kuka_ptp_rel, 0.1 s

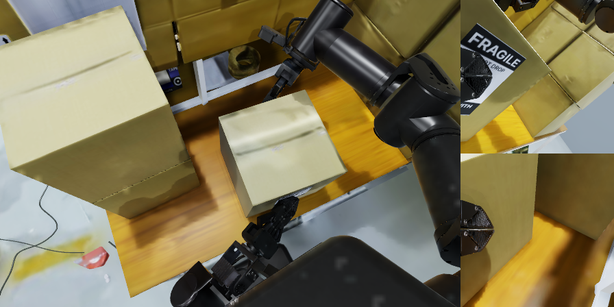R joints -70 -34 63 -52 -20 68 87, 503 -240 189, -19 61 -77, 47 -63 -62, 0. L joints 4 26 -56 -102 -38 -17 2, 227 -188 179, 39 -92 -2, -68 -28 -68, 0. Camera 162 25 896, 34 -16 -93, -42 -91 0

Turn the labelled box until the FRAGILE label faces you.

R: PTP_REL {A1 -0.01, A2 0.17, A3 -0.02, A4 -0.32, A5 -0.06, A6 0.14, A7 -0.45}
L: PTP_REL {A1 -0.19, A2 -0.24, A3 -0.19, A4 0.26, A5 -0.71, A6 0.00, A7 0.24}
